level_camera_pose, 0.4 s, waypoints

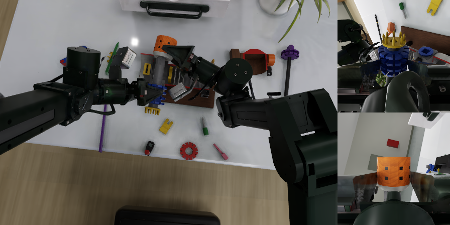R -2 558 299, -87 -2 50, 9 97 20, 53. L -41 573 194, 80 57 19, -60 75 28, 56. Camera 773, 0 97 24, 100 0 0
R499639325413498550509597520053 L490643299580557519440575528056

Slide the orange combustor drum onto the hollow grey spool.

R499638324411497546508597522012 L490643298581555518442576529015
